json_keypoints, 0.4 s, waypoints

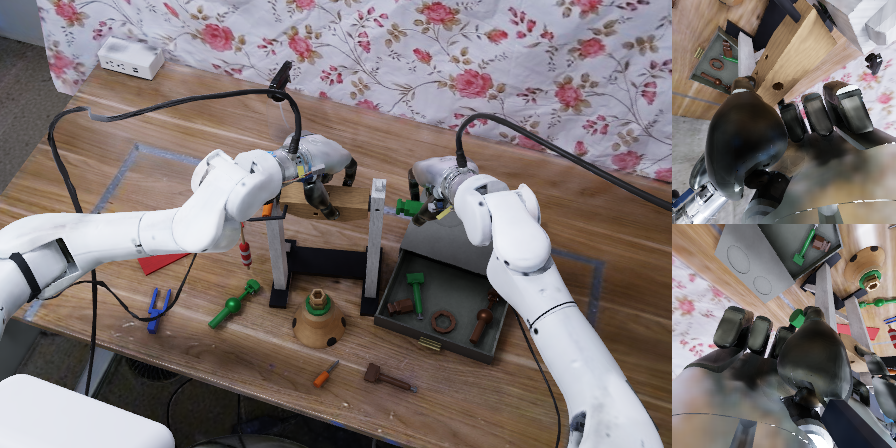R 609 -170 295, -7 25 -97, -97 -24 0, 23, tips 2 -155 237, 2 -188 239, 9 -149 145, 31 -152 138, 49 -153 126. L 580 -42 300, 3 -20 -98, 100 7 1, 41, tips -35 147 228, -35 200 226, -17 159 128, 3 162 122, 21 171 111. Camera -113 -283 1311, 53 19 -83, 33 -94 0
{"right": {"points": [617.0, -199.8, 411.1, 629.9, -164.3, 295.1, 588.2, -174.7, 295.3], "thumb": [2.3, -155.2, 237.3], "index": [2.4, -188.4, 239.3], "middle": [9.2, -149.2, 144.9], "ring": [30.7, -151.9, 138.2], "little": [49.4, -153.1, 126.3]}, "left": {"points": [576.8, -18.5, 417.4, 610.3, -40.1, 300.2, 549.7, -44.4, 299.4], "thumb": [-35.2, 146.6, 227.5], "index": [-34.9, 199.6, 225.5], "middle": [-17.0, 158.7, 128.0], "ring": [3.2, 162.1, 122.1], "little": [20.7, 170.7, 110.8]}}

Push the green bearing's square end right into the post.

{"right": {"points": [614.9, -188.6, 412.7, 624.1, -153.6, 296.9, 589.7, -162.4, 296.9], "index": [2.2, -189.2, 239.6], "middle": [9.1, -149.3, 144.8]}, "left": {"points": [576.1, -18.9, 416.9, 603.1, -40.9, 299.6, 555.7, -44.3, 299.0], "thumb": [-35.3, 146.3, 227.6], "index": [-34.8, 199.4, 225.5], "little": [20.6, 170.8, 110.7]}}
